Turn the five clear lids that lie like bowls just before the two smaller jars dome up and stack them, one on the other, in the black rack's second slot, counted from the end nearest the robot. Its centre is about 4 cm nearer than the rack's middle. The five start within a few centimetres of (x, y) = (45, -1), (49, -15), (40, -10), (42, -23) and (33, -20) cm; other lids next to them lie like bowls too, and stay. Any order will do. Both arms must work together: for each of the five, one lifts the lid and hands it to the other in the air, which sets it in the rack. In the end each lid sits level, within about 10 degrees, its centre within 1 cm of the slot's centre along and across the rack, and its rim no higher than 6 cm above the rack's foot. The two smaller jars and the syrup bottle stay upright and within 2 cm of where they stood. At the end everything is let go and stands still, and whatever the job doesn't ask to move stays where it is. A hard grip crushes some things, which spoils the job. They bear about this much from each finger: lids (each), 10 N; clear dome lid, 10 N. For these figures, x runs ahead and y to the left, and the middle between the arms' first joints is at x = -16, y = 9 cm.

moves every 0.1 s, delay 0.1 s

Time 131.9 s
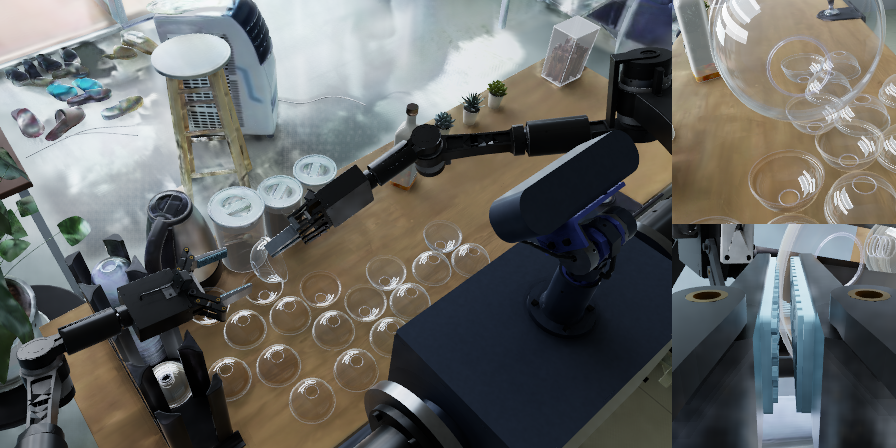C548 R469702418419534452518592534004 L457710415581513557556508418083

R498498499 L502500500499500496500
R499498499499500500500 L502500501
R499498499 L502500501500500498500
R498499499
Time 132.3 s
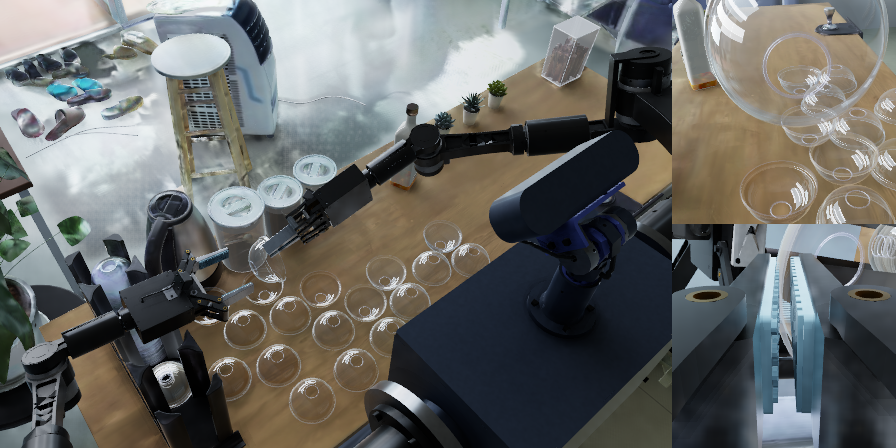C548 R468701418419533452518593533004 L458710415582511557557506418083

R498499499 L502500500499500498500
R499498499 L502500501
R499498499 L502501501500500498500
R499498499499500500500 L502500501
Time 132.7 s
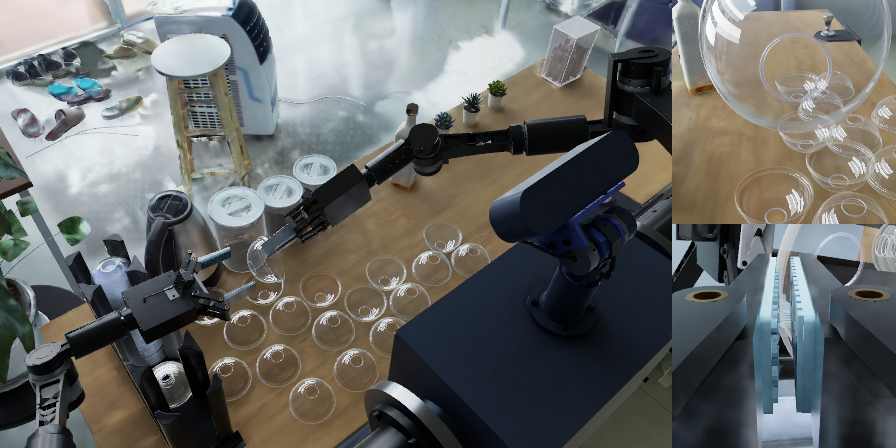C548 R468701417419533452518593533004 L458710416582509557557503418083

R498498498 L502500500499500498500
R498499498 L502500500
R499499499 L502501501500500498500
R499499500 L501500501
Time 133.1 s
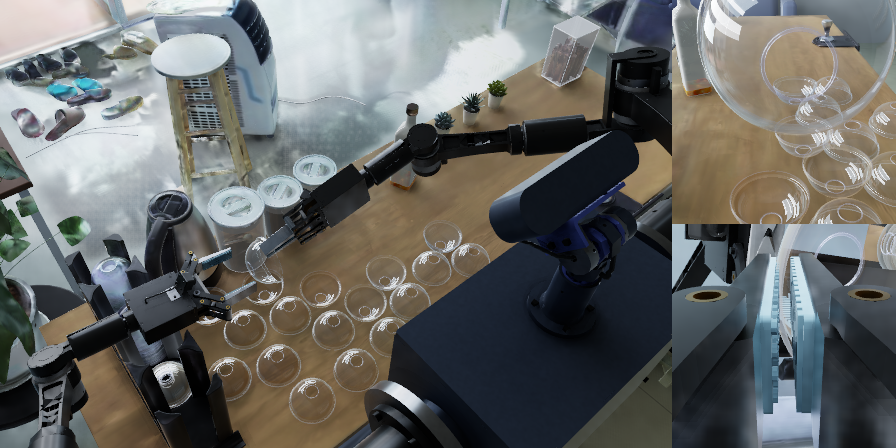C548 R467700417419533452518593532004 L459710416582507557557501418083

hold
hold
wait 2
L503500501
L505500501
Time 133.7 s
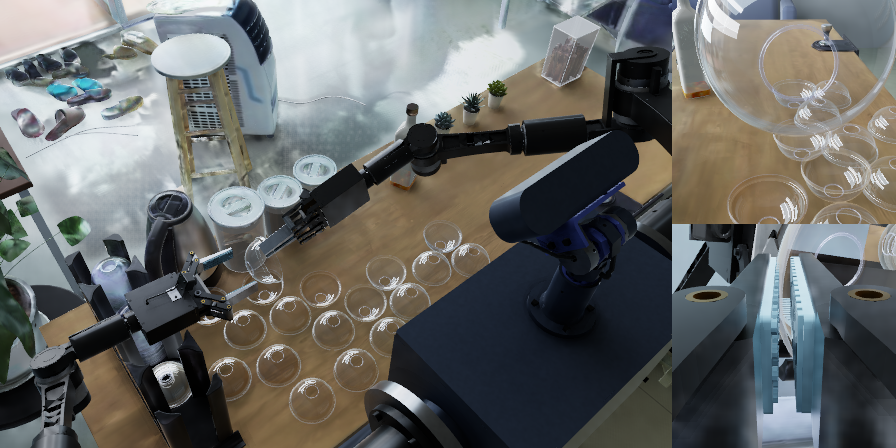C548 R467700416419533452518593532004 L460710416582507557557501418083

L505500501
L504501501
L503501501
L503500501
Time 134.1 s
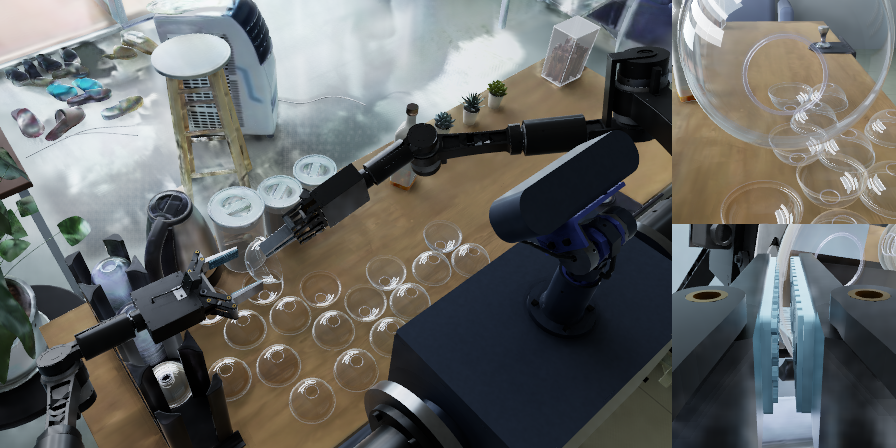C548 R467700417419533452518593532004 L462710416582507556556501417083

L504500501
L503500501
L502500501
L502500501
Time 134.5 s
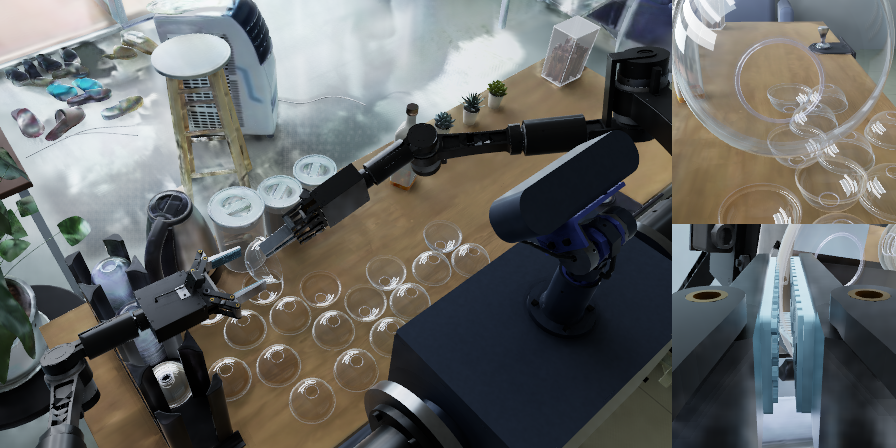C548 R467700417419533452518593532004 L463710417582507556557501418083

L503500501
L503501501
L502501501
L502500501
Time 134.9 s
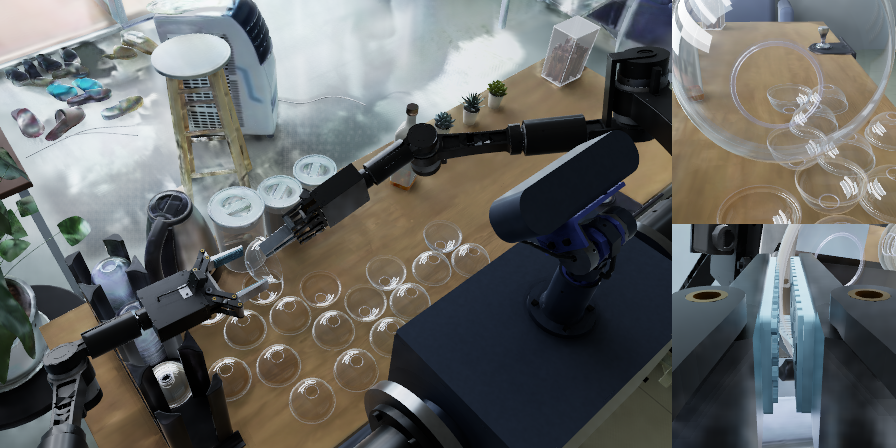C548 R467700417419533452518593532004 L464710417582507557557501418083

L502500501
L502500501
L502500501
L502500502
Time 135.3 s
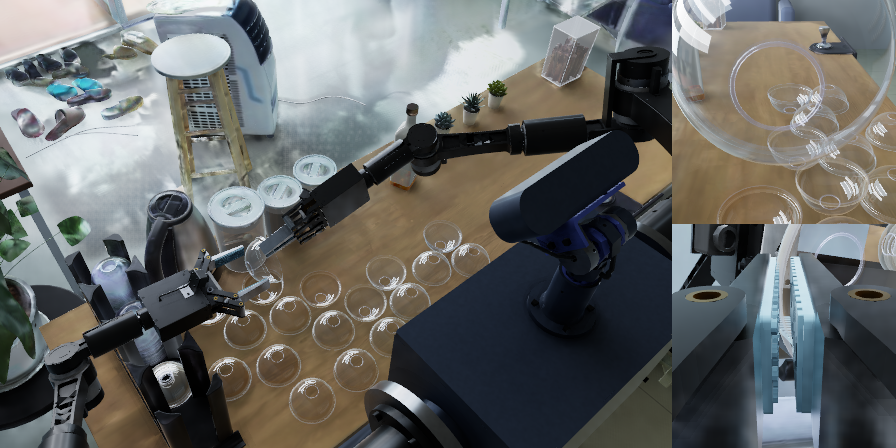C548 R467700417419533452518593532004 L464710417582507557557501418083

L502500502
L502500501
hold
hold
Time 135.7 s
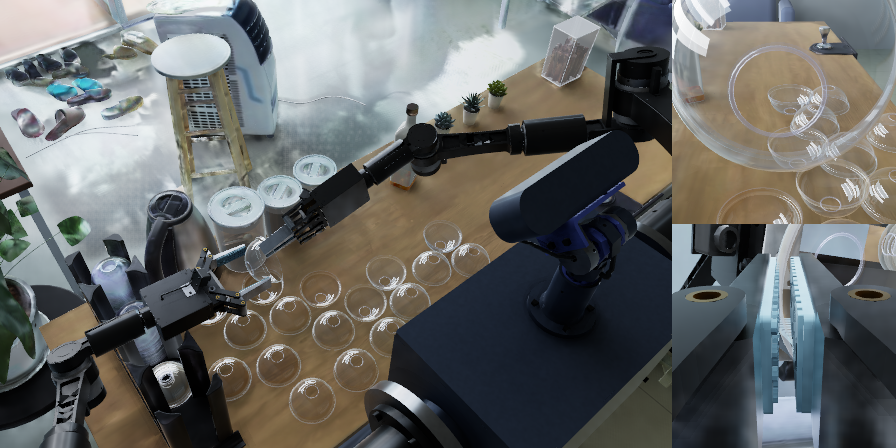C548 R467700417419533452518593532004 L465710418582507557557501418083

hold
hold
L500500500500500500492
L500500500500500500492
L500500500500500500494
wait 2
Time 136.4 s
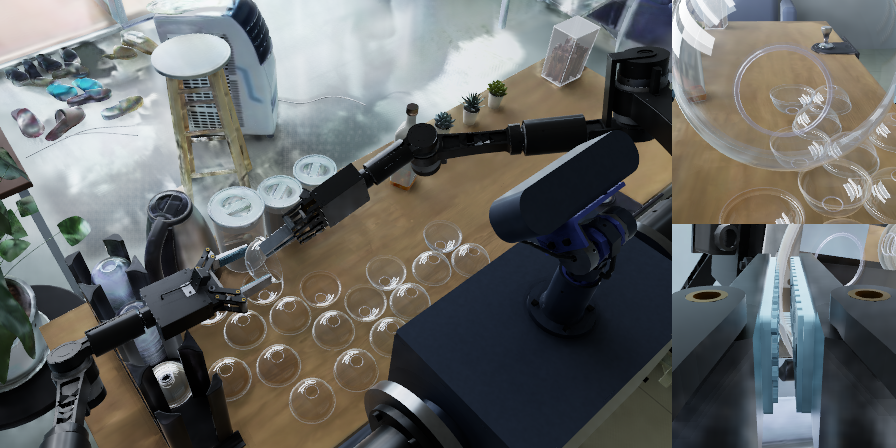C548 R467700417419533452518593532004 L465710418582507557557501418075

hold
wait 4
R501500500499500500540
R501500501499500500540
R504500504500500500540 L495499498500500501500
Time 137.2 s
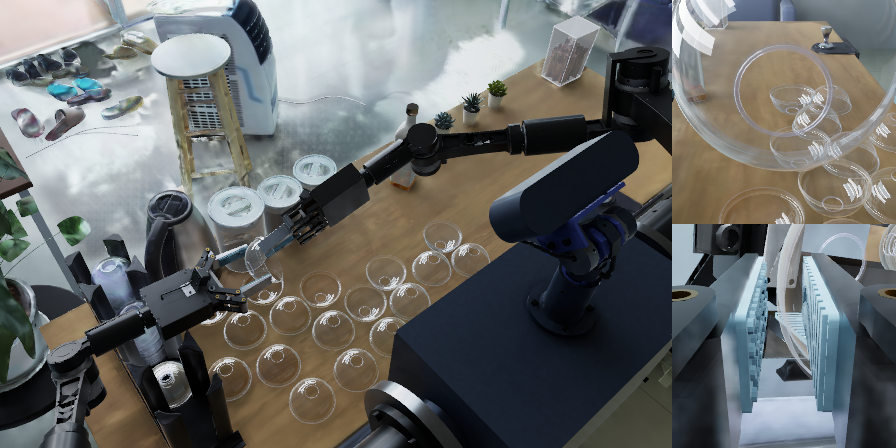C548 R467700417419532452518593532038 L465710418582507557557501418075

R506500506500500500540 L490498495500500502500
R507501508500500500540 L487498493501500503500
R507501508500500500528 L487498493
R508500508500500500513 L488498494501501504500
